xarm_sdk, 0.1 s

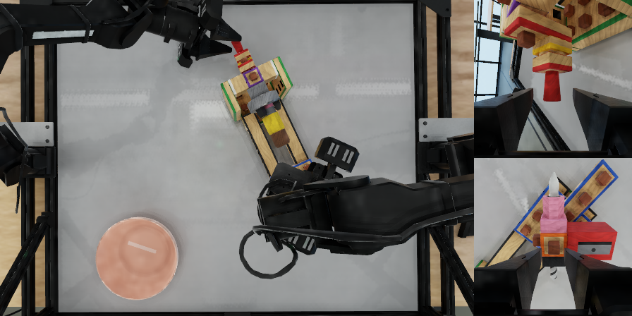R -63 -136 149, 0 0 -100, -91 42 0, 24. L 239 6 86, -15 -89 -43, -20 46 -87, 40. Camera -5 -6 716, 1 1 -100, -1 -100 -1
right.set_servo_cartesian([-63.5, -135.8, 149.4, -180.0, -0.3, -115.1])
right.set_gripper_position(257)
left.set_servo_cartesian([238.7, 6.3, 86.3, -116.6, -14.3, 177.7])
left.set_gripper_position(431)

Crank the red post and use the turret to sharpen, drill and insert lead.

right.set_servo_cartesian([-63.4, -136.0, 146.2, -179.9, -0.1, -115.0])
right.set_gripper_position(258)
left.set_servo_cartesian([237.7, 2.0, 84.7, -116.6, -14.6, 178.0])
left.set_gripper_position(423)
